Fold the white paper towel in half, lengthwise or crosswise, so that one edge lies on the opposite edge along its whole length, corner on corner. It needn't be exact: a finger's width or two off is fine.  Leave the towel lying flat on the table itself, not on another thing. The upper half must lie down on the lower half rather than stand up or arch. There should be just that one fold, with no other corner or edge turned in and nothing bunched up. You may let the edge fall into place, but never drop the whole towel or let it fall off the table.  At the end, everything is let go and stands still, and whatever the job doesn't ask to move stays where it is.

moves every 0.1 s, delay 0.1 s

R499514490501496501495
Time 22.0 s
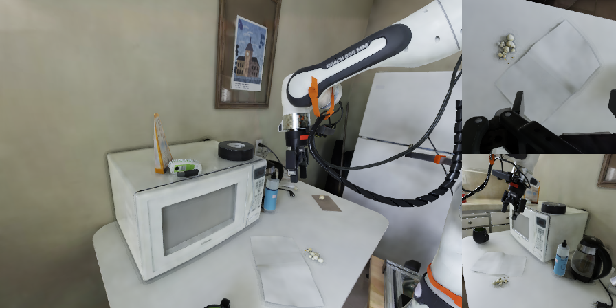C518 R561567398511595472437485424089e626462332

R498527480502492502495
R496548466505485503489
R495561455506480504492
R496568447508477505487
R499569445508476506493
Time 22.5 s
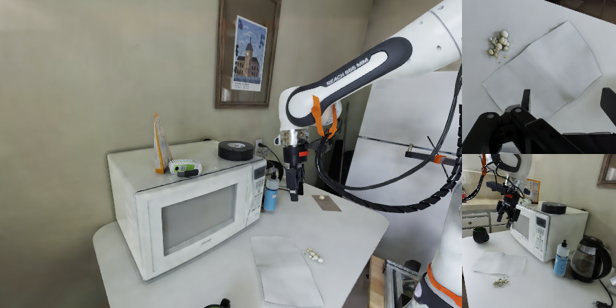C518 R559581389513596475447486416075e625462331

R500567445509476506487
R501565445509476507492
R500562447508477507487
R498561449507477506493
R498560456507478505490
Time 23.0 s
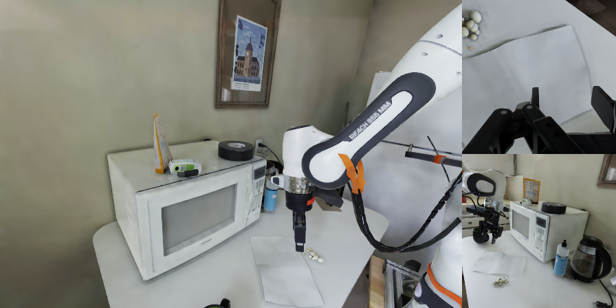C518 R558607368512599488473491404056e622462330

R497559461506479504495
R496557469505482504491
R496555475504484503495
R496547484503488503494
R496541489502491502500
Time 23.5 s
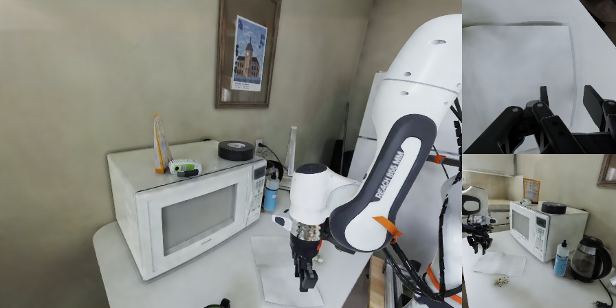C518 R557627355509600498498498400043e607464335

R496531495502494502500
R495524499502496501500
R494514502
R493508502
R493503503
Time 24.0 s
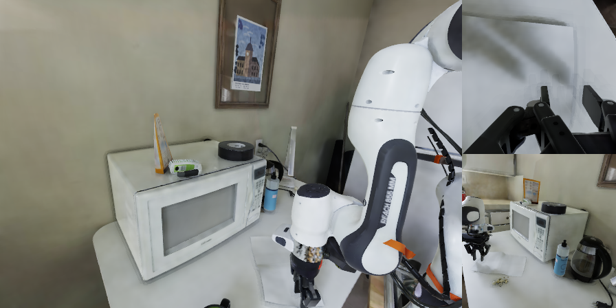C518 R558637352508600500506499400041e594470340

R493501502
R494500502
R495501502
R495501502
R495501501
R495501501
R495501501
R495500501
R495500501
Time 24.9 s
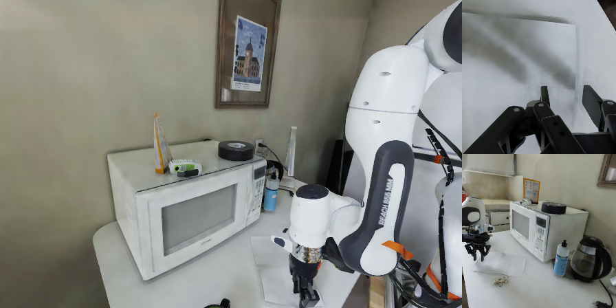C518 R558638352508600500507500400041e592470341

R496501501
R496501501
R497501501
R497500501
R497500501
R497500501
R497500501
R497500501
R497500501
R498501500
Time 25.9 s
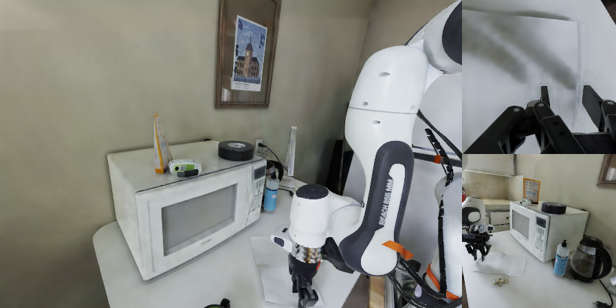C518 R557638353508600501506500400041e592470340

hold
hold
hold
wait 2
R498502495
R496505490500501500500
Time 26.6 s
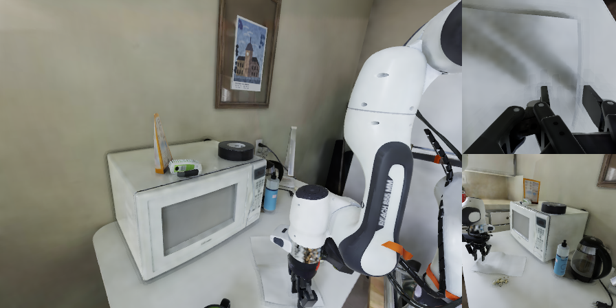C518 R557638353507600501506500400041e591471340

R497506490
R498507493
R499506498
R500505500
R500503501500500500460
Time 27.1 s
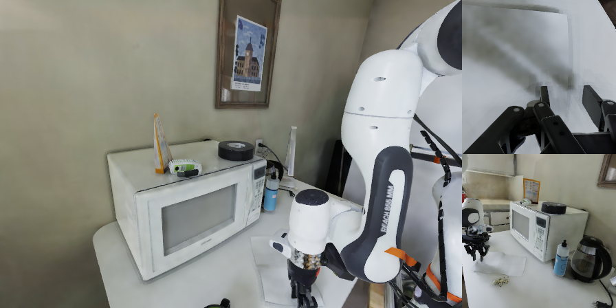C518 R556640350507600501505500400041e589472340

R500502501500500500460
R500501500500500500462
R500500500500500500472
R500499500500500500482
R500499500500500500491
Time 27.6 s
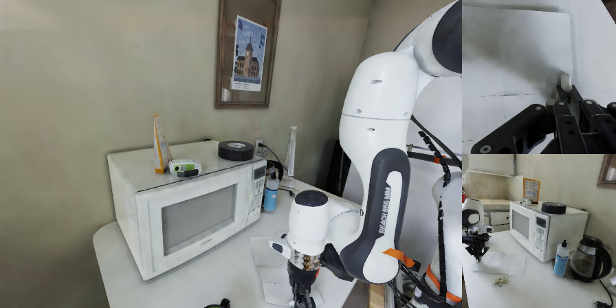C518 R556641350507600501505500400009e588472340

R500499500500500500491
R500499500500500500491
R500487501
R500476502
R500457503
R503440505
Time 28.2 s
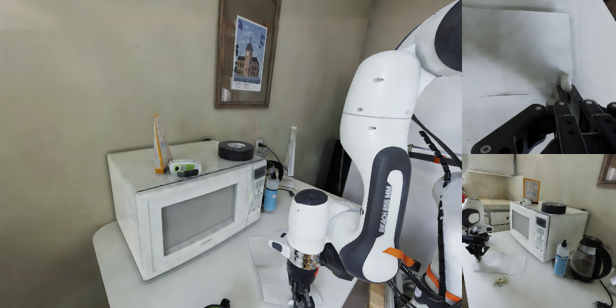C518 R555639350507600501505500400009e591471339

R506426506
R510418505
R513415502
R515416499e614491445
R516417497e608502447
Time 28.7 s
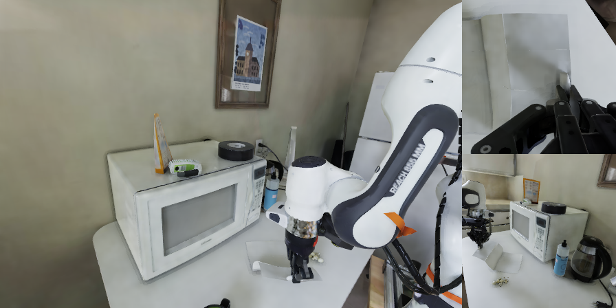C518 R552616353508600501504501400009e616463330

R516419496
R515419499
R512419500
R510422500
R509427500
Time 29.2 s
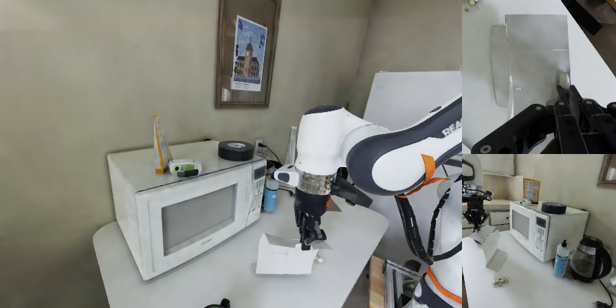C518 R553588354507600503504502400009e645464317

R509439500497498500491
R509449499497498500491
R508468498496498500491
R508482496496498499491
R508492495496498499491
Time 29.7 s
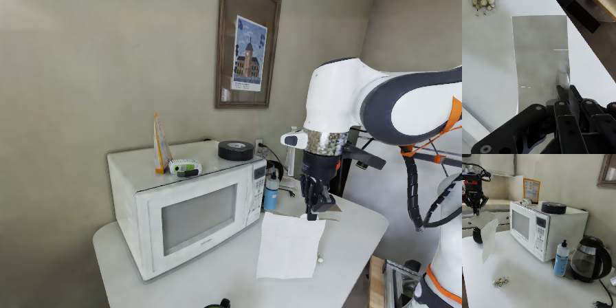C518 R553569355506600504503503400009e657469312

R508496495496498499491
R507496495496498499491
R507496495496498499491
R507496495497498499491
R507496495497498499491
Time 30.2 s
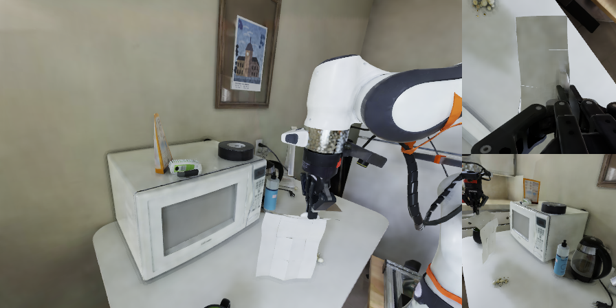C518 R554568355506600503503503400009e658469312

R507496495497498499491
R507496495497498499491
R507496495497498499491
R506496496497498499491
R504497498
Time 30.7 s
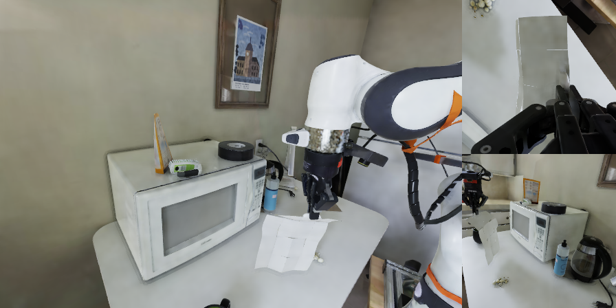C518 R555568354506600501504501400009e658469312

R502498499
hold
hold
hold
hold
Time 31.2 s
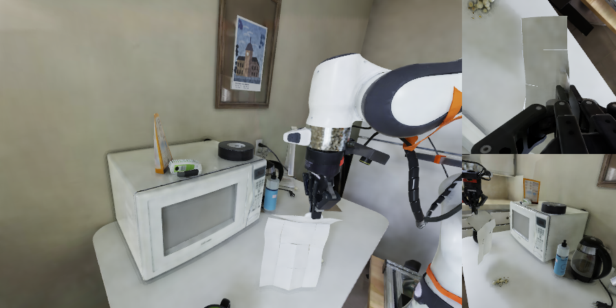C518 R555567354507600500505500400009e658470311

hold
hold
hold
hold
hold
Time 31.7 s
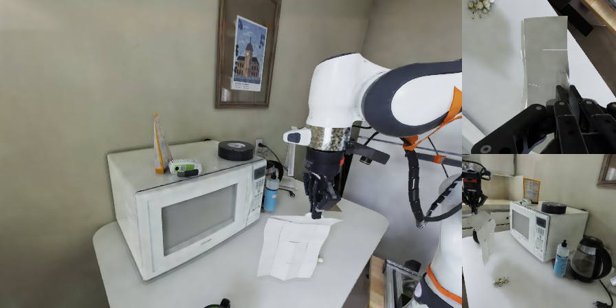C518 R555567354507600500505500400009e658470311

hold
hold
hold
hold
hold
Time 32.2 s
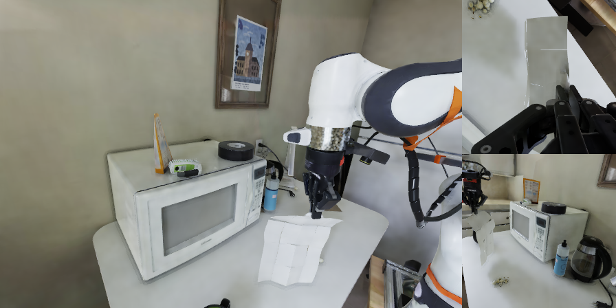C518 R555567354507600500505500400009e658470311

hold
hold
hold
hold
hold
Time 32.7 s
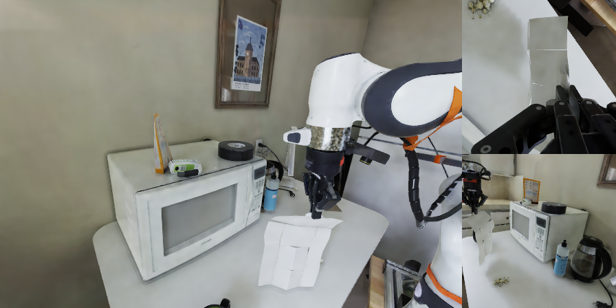C518 R555567354507600500505500400009e658470311

hold
hold
hold
hold
hold
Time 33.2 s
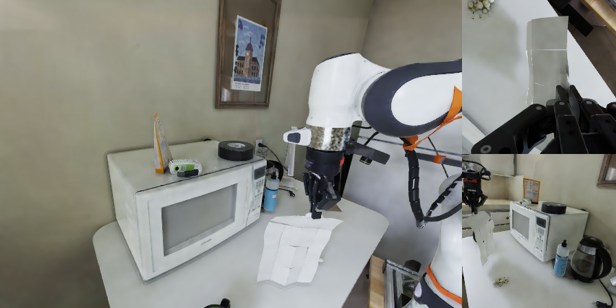C518 R555567354507600500505500400009e658470311

hold
hold
hold
hold
hold
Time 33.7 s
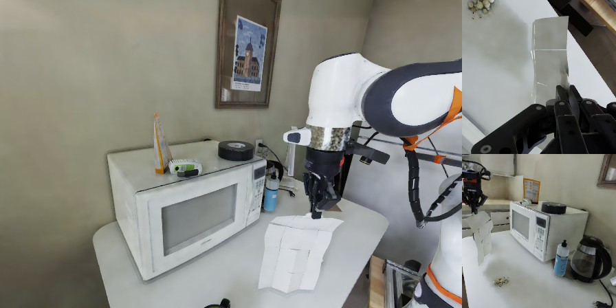C518 R555567354507600500505500400009e658470311

hold
hold
hold
hold
hold
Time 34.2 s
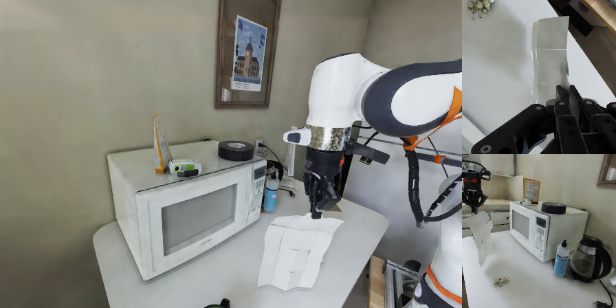C518 R555567354507600500505500400009e658470311

hold
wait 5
R499509510
R499518520
R498529535
R496538548
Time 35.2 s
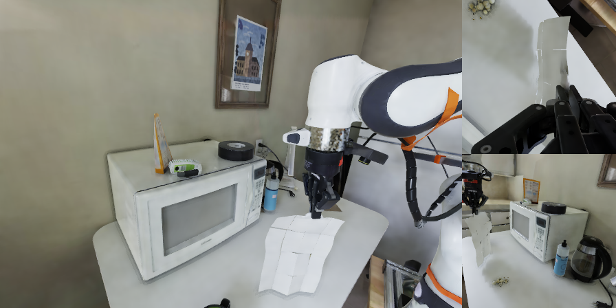C518 R556569356507600500505499400009e656469311

R495542559
R495542564
R494539566
R493535568
R491536567
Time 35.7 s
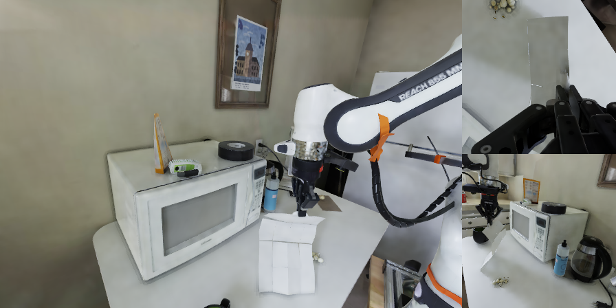C518 R556581375506600499504498400009e642464318

R491540565
R492548553502498499492
R493555542502498499492
R494557526503498499492
R495555516503498499492
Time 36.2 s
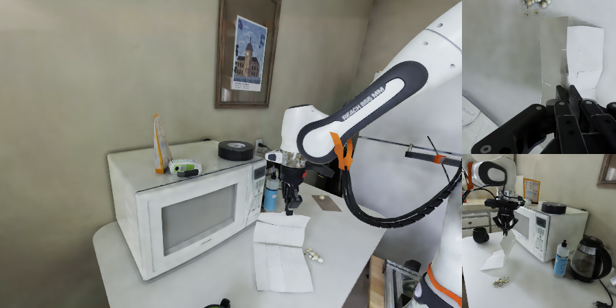C518 R554595393506600498503498400009e625462331

R496551504503498499492
R497547496502498500492
R498542486502498500492
R498538477502498501492
R498534471502499501492
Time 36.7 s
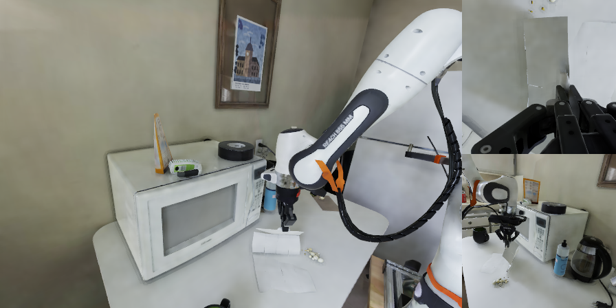C518 R554612394508600498505498400009e611464340

R498531469503500502492
R498529471503501502492
R498528474503501502492
R499527478
R499527481
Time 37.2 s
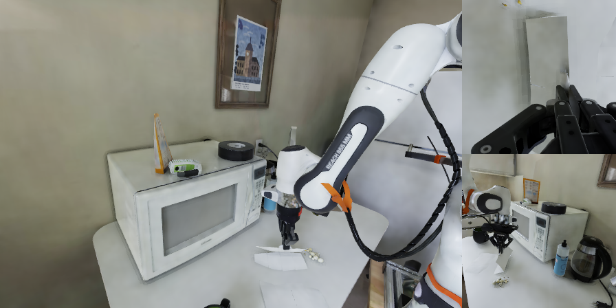C518 R554623384508600499505498400009e605466343

R499525484
R499524486
R498522487
R498520488
R498514490
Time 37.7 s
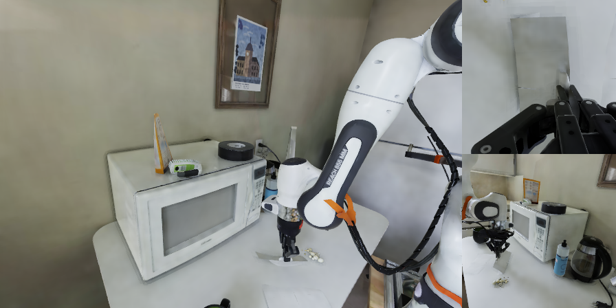C518 R555631380508600499505499400009e598469346

R497509492
R497504494
R497502495
R497501495
R497501495
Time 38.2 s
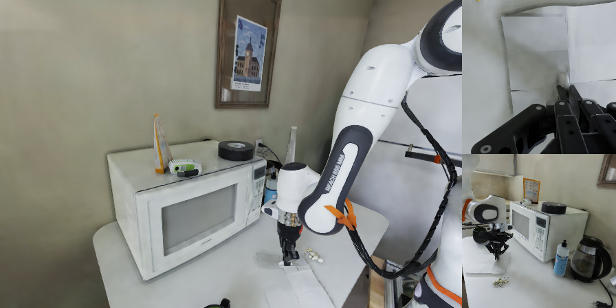C518 R555633379508600499505498400009e596470347

R497501495
R497501495
R497501495
R498501495
R500501496
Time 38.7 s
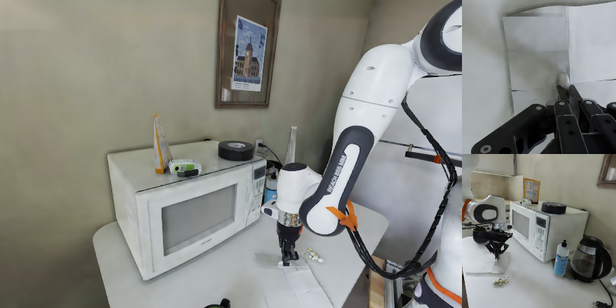C518 R554633379507600500505500400009e595470347

R501501498
hold
hold
hold
hold
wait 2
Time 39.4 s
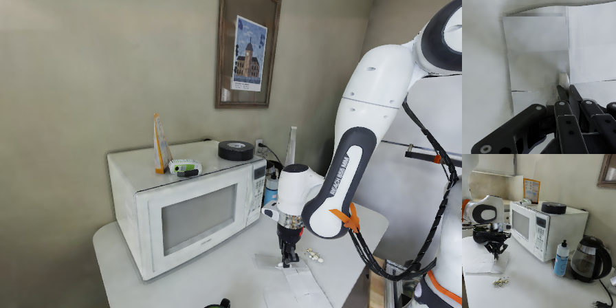C518 R554634378507600501505500400009e595470347

hold
hold
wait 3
R499497507
R499493513
R498489521
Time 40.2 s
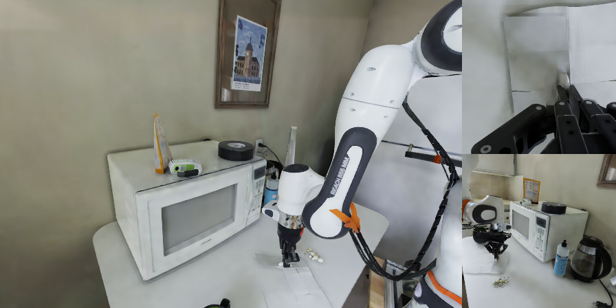C518 R554634378507600501505500400009e595470347

R498484528
R499480533
R500476536498498498492
R501473535498498498492
R500470533498498499492
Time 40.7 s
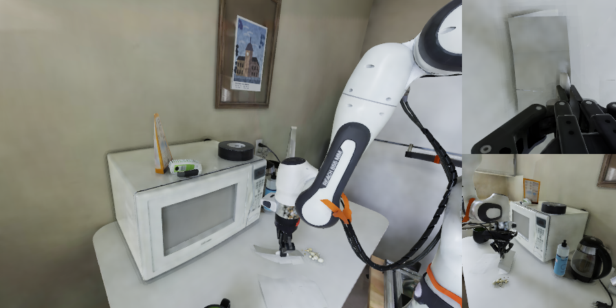C518 R553630388506600502504502400009e597470348

R500468526498498499492
R501466520497498499492
R501463510497498499492
R502461504497499499492
R503460494497499500492
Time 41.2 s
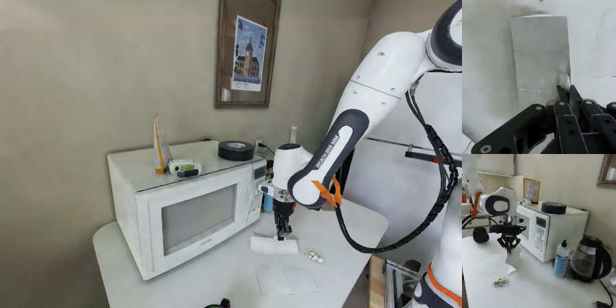C518 R553622397507600503504503400009e603468346

R504460488497499500492
R504464478497498500492
R505468469497498500492
R506476461497499500492
R506481458
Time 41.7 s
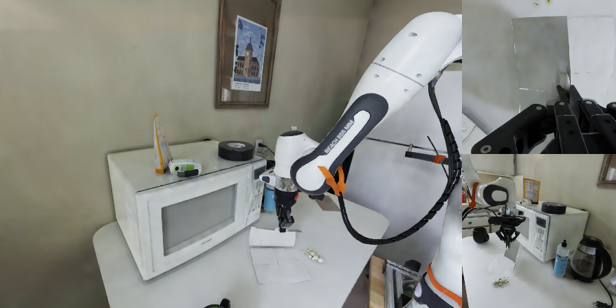C518 R552612394506600502505502400009e611464340

R507486461
R506489464
R506491475
R505491483
R504491490
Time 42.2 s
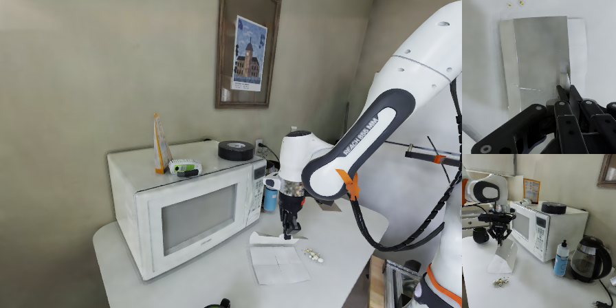C518 R553610384506600502506502400009e616463335

R503492492
R503492493
R503492493
R502492493
R502492493
R502492493
R502492493
R502492493
R502492494
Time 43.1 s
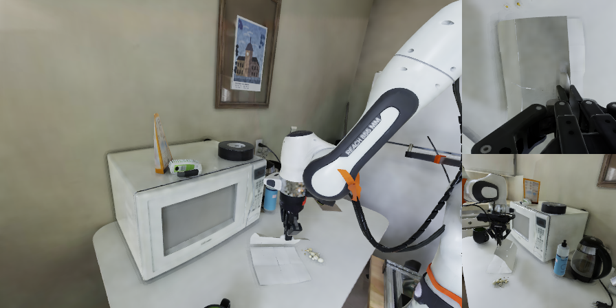C518 R553610383506600501505501400009e617462334

R502494496
R502496499
R503499500
R503500500
R502501500
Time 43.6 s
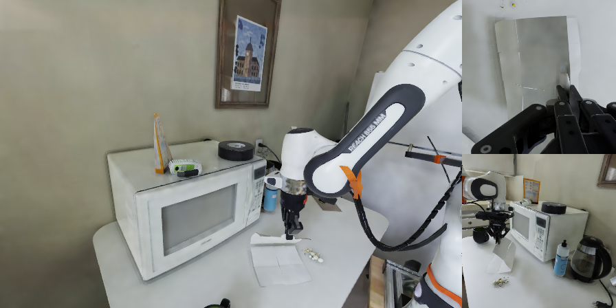C518 R553608381506600501505500400009e619462333

R502500501
hold
hold
hold
hold
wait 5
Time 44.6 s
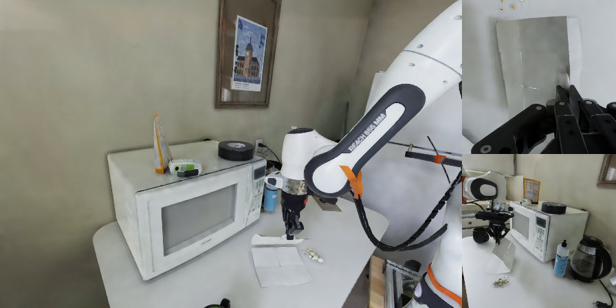C518 R554608381507600500504500400009e619462333

hold
hold
hold
R500508498
R500516496
R500527492
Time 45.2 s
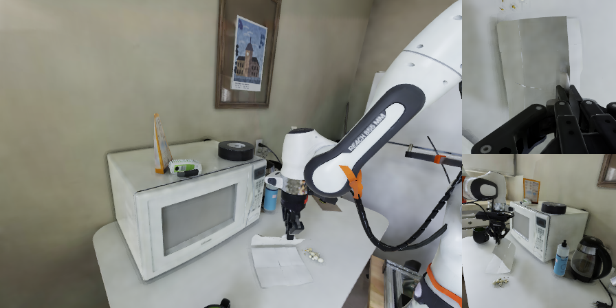C518 R554608381507600500505500400009e619462333

R499536490
R498543487
R498547485
R497547484
R497545483
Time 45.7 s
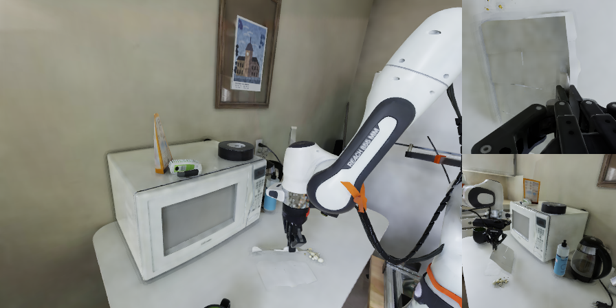C518 R556617377507600499507499400009e613463336

R496541485
R496538486
R496533489
R496530490
R496522493
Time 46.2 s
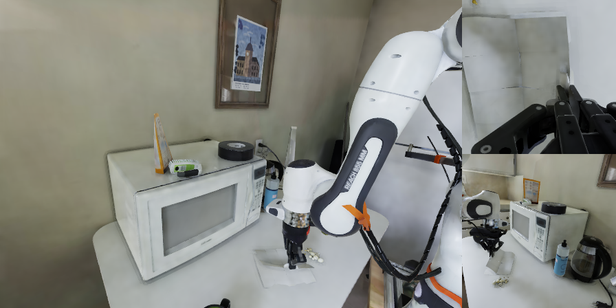C518 R556629372508600499506498400009e602467342

R496516496
R495511499
R495508500
R495507501
R495507501
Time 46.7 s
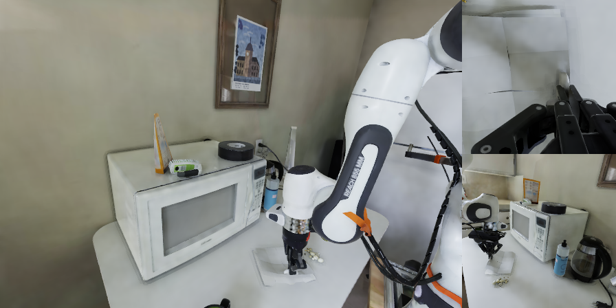C518 R557632370508600499506498400009e599468344

R495507501
R495507501
R495507501
R496507500
R497506500
